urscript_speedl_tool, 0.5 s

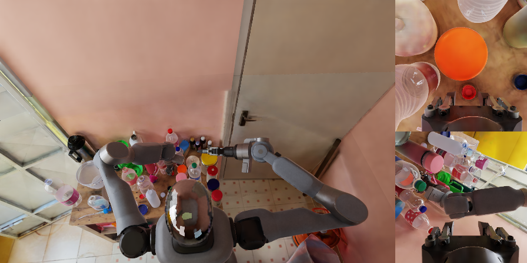R -2 974 539, -87 42 25, -49 -79 -38, 45. L -199 1387 615, -3 100 1, -28 0 -96, 41. Camera 1407, -2 83 56, 100 2 0

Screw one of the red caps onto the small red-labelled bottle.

speedl(in_tool([0.000, 0.000, 0.000, 0.00, 0.00, 0.00]), a=5) # right
rq_move(145) # right
speedl(in_tool([0.000, 0.002, 0.005, 0.00, 0.00, 0.00]), a=5) # left
rq_move(155) # left
